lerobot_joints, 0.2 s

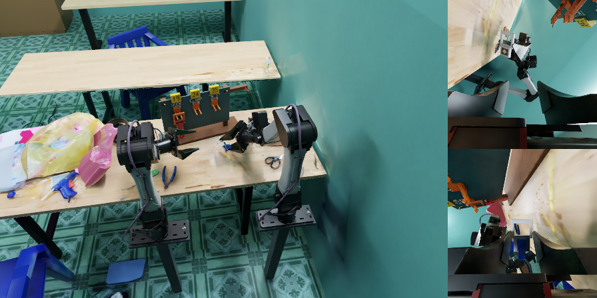R joints 7 96 38 22 -36 59, 352 -60 82, 56 67 -48, -22 -44 -87, 50. L joints 3 95 31 38 70 -95, 306 76 157, 37 -92 -15, 50 6 86, 67. Camera -539 74 974, 69 -10 -72, -14 -99 0
{"right_j1.pos": 7.2, "right_j2.pos": 96.5, "right_j3.pos": 37.6, "right_j4.pos": 21.7, "right_j5.pos": -36.3, "right_j6.pos": 59.3, "right_grip.pos": 57, "left_j1.pos": 3.5, "left_j2.pos": 95.1, "left_j3.pos": 31.3, "left_j4.pos": 37.8, "left_j5.pos": 69.6, "left_j6.pos": -94.5, "left_grip.pos": 77}

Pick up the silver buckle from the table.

{"right_j1.pos": 13.3, "right_j2.pos": 97.9, "right_j3.pos": 36.6, "right_j4.pos": 33.4, "right_j5.pos": -48.3, "right_j6.pos": 82.5, "right_grip.pos": 43, "left_j1.pos": 3.6, "left_j2.pos": 95.1, "left_j3.pos": 31.2, "left_j4.pos": 37.8, "left_j5.pos": 69.6, "left_j6.pos": -94.3, "left_grip.pos": 77}
